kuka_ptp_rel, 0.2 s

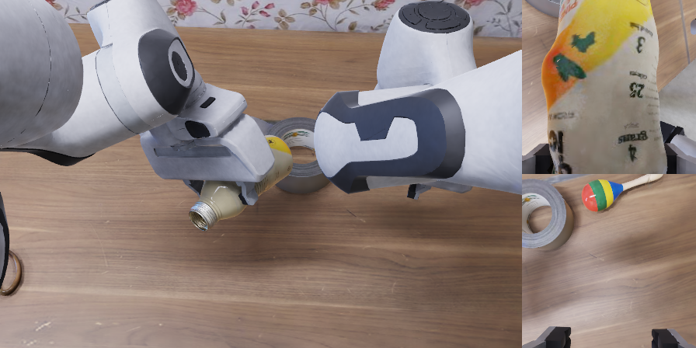R joints 1 7 8 -135 -2 141 70, 500 -174 195, -2 -1 -100, -26 -97 1, 58. L joints -15 15 0 -123 -34 117 81, 472 43 199, -35 -42 -83, -39 -75 54, 66. Camera 26 -19 863, 59 2 -81, 4 -100 0

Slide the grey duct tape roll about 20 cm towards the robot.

R: PTP_REL {A1 0.65, A2 4.92, A3 -0.10, A4 4.27, A5 -0.76, A6 0.64, A7 3.21}
R: GRIP(58.1)
L: PTP_REL {A1 1.13, A2 1.27, A3 0.47, A4 1.18, A5 -2.96, A6 -3.30, A7 -4.35}
L: GRIP(60.4)
